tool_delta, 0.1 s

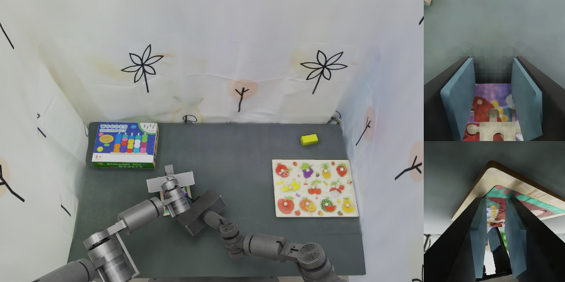R -109 1272 428, -50 69 52, -73 -1 -68, 14. L -167 1274 516, -10 90 42, 98 1 20, 28. Camera 1295, -2 88 47, 100 2 0

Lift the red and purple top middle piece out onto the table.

R500500500500500500499 L501500497500500500498
